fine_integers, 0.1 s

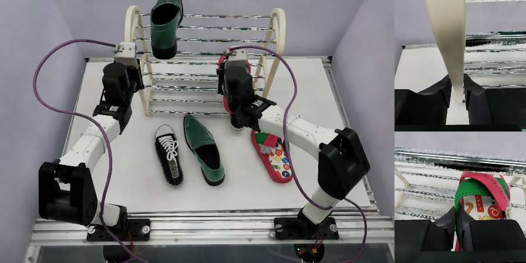R 448 -42 257, 97 14 -21, 13 -99 -3, 7. L 460 251 271, 98 -5 -17, -5 -100 0, 17. Camera -169 48 948, 50 0 -87, -1 -100 0
44823,-4201,25726,-23673,-1338,-19000,693,45983,25069,27087,23815,-591,19978,1677

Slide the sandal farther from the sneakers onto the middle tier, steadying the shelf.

46632,-5762,25840,-24049,-1070,-19485,0,45982,25068,27090,23816,-588,19978,0
